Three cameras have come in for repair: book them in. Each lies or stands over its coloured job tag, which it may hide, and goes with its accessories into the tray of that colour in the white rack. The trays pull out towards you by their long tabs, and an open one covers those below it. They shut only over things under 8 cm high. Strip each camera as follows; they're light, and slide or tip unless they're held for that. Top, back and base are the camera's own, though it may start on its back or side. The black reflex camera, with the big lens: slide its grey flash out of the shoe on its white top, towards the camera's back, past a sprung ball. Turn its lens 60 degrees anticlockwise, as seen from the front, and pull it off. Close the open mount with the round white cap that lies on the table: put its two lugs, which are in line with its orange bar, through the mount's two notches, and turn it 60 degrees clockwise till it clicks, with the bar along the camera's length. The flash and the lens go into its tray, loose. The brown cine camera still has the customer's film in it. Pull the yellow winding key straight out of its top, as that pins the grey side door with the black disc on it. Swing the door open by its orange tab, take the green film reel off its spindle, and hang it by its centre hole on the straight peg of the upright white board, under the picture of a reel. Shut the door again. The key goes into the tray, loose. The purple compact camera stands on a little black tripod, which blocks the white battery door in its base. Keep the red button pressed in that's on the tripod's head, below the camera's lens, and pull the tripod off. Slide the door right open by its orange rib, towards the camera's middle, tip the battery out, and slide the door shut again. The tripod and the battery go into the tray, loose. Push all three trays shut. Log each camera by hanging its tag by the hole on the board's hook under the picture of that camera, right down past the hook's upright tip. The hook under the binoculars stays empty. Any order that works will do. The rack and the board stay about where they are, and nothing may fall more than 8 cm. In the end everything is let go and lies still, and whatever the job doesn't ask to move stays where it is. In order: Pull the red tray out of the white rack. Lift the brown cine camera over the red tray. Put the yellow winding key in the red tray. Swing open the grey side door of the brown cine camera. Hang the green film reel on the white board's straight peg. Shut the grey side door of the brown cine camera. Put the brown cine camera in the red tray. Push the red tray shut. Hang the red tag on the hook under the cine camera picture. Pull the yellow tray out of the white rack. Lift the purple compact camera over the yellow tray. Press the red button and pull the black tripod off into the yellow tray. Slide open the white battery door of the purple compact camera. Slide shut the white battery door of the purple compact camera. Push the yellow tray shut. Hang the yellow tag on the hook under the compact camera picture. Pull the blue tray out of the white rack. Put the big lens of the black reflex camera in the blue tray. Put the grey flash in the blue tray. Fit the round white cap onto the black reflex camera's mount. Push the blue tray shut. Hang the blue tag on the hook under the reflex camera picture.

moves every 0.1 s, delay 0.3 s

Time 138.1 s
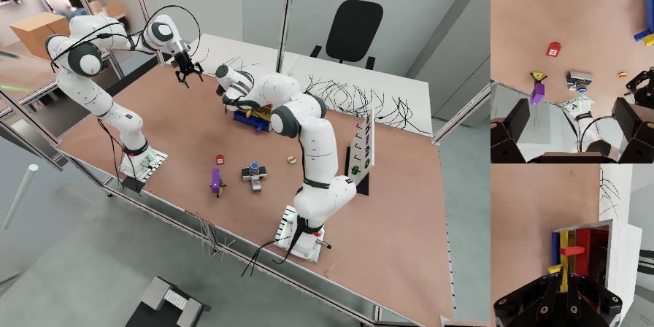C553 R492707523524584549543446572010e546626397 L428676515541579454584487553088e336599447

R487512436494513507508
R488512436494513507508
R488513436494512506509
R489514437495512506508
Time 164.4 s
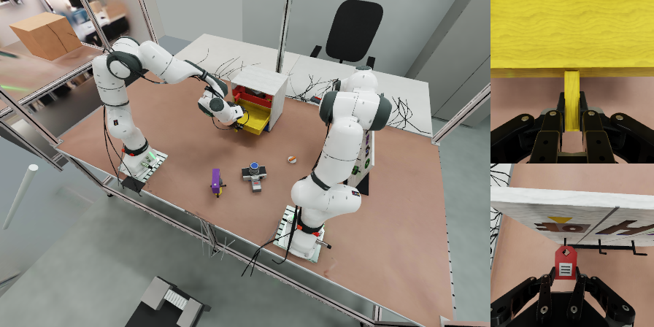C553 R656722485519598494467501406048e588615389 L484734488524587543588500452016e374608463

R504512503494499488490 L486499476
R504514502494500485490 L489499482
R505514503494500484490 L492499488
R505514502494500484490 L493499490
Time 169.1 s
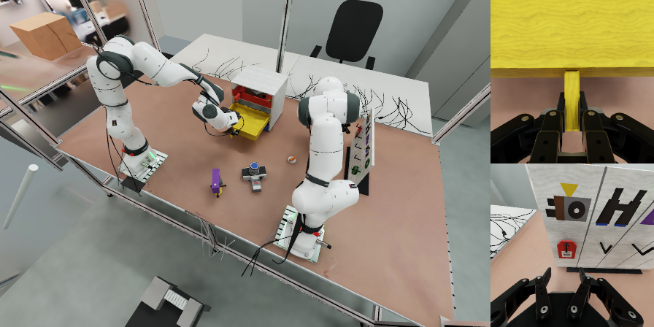C553 R660731484568569476468498405066e574625403 L479734478524587544588500452021e370606459

R474470505490496505500 L502502490
R476475501486493509500 L499493486
R475478498484491512500 L496483484
R468479493482490514500 L493474483
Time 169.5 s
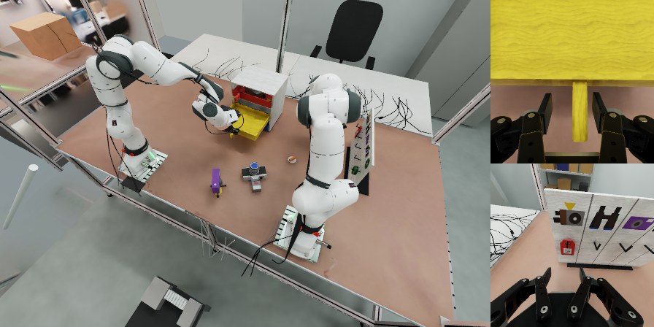C553 R650720487567570476471495404066e572621399 L479733480524586545588500453046e369605458

R462478490482489516500 L491466484
R457479486483490516500 L490470486496499499500
R455481484485490515500 L490475487491498499500
R462485486488493512500 L491484491491498499500
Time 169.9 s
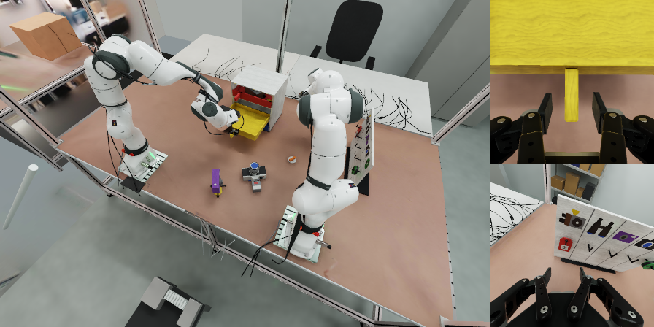C553 R642714485561573471485475404066e572619396 L478729475523587543588500453046e366604457

R462488484489493512500 L492488489487497499505
R460490481489493512500 L494490485484497499505
R460491480489493511500 L495491484483497499505
R456491477490493512500 L495490484484496498500
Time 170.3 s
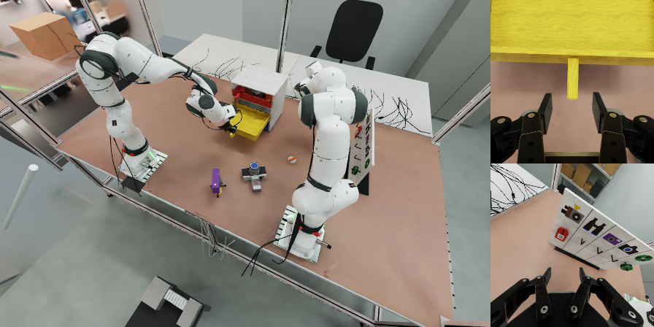C553 R631709481555577467500461408066e572615392 L475722471522591537590496456046e359602454

R454491474490492512500 L494490482484495498500
R452491472490492512500 L494490480483495498500
R464493478492495509500 L497493486488497498500
R464494477493495509500 L496494484489497498506
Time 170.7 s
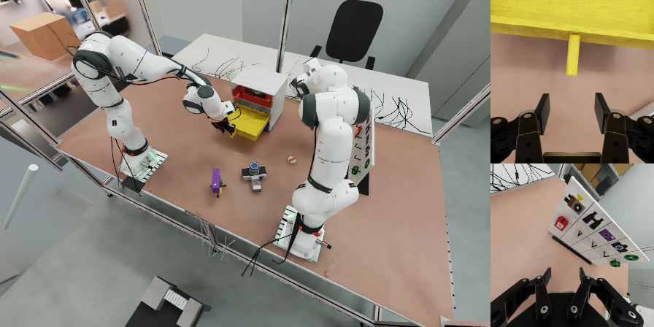C553 R620706477549580464513453413066e571613388 L472720464519596521592490462051e355600452

R462495476492494509500 L495495480487496499506
R456495473491493511500 L493496475485496500506
R464495477493495508500 L494496482489497500500
R462494477494495508500 L493496481489497501500
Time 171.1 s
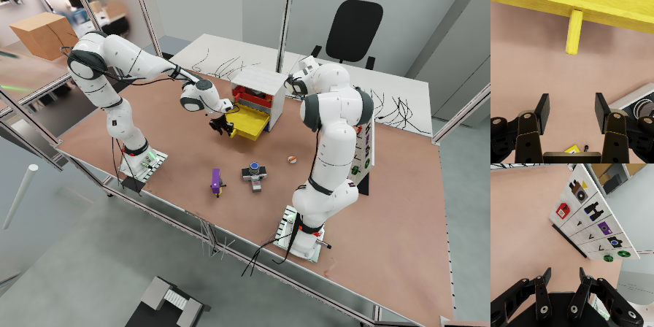C553 R610704471544581462525448418066e571610384 L470718458519598508594485468056e351600451

R461494475493494509500 L492496478487496502500
R456494472492493511500 L491497473485495502500
R465495476494495508500 L493497480488496501500
R464495476494495508496 L493498480488496502507
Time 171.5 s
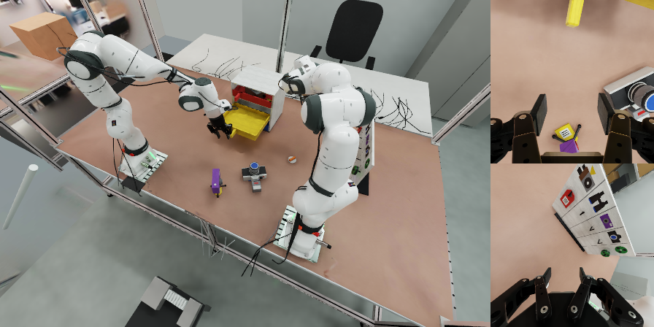C553 R600703466540582460534446423066e570608380 L467718452518598497595482474057e349600450

R462495474493494509500 L492499478487496502507
R457495471492493511500 L491500474485495503506
R465495477494495508500 L494500480489496502500
R464495476495495509500 L494501480488496503500
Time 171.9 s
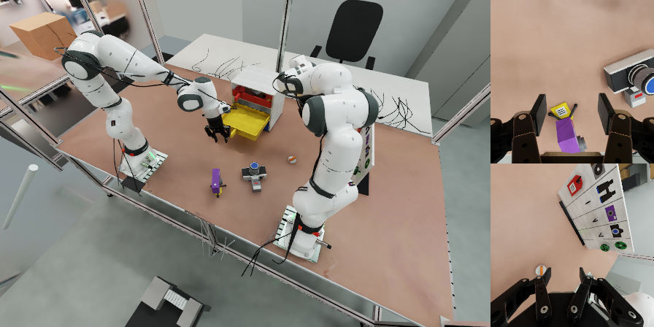C553 R590701461536584458545446429064e570606376 L465718444516598484596482481060e348599450

R462495475494494510500 L494501478487496503500
R458495471493493511500 L494502475485495504500
R467496476494495508500 L496502482489496503500
R465496475495495508500 L497505482488496503505
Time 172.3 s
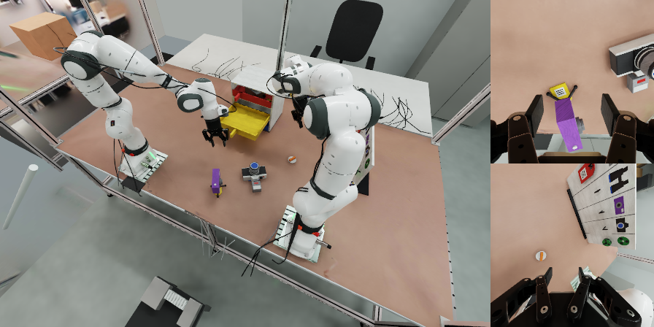C553 R579700455531585457555447436062e570604373 L462718437513595472598483487063e348599450

R463497474494494510500 L498506481487496504505
R458496471494493511500 L498509478485496505500
R467496476495495508500 L501509484488497504500
R466496475495494509500 L503512485488496505500
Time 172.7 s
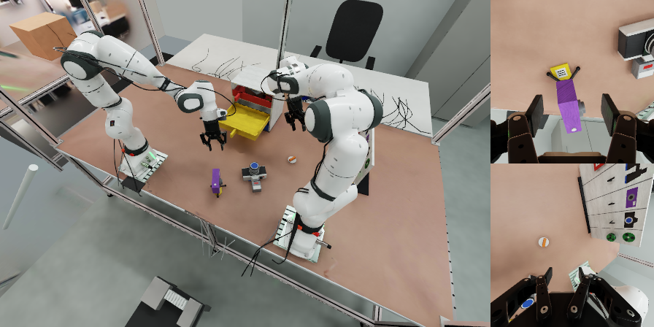C553 R569700449526585455565450443062e570603369 L459719430511591461599486494066e348599450

R463497474494493510500 L504514484487496506500
R458497471494492512500 L504515482485496507500
R468497476495494509500 L507513487488497505500
R467497475495493510500 L509513489489497505500
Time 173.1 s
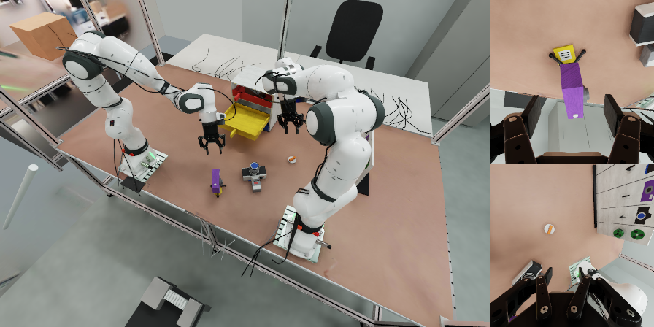C553 R559699443521586453574455450062e570602366 L456720423508586450599490499068e350600451

R464497474495492512500 L512512490488497505500
R461498473495492513500 L512511490488497505500
R458499472495491514500 L513510494491498504500
R457500471495490515500 L514508499494498502500
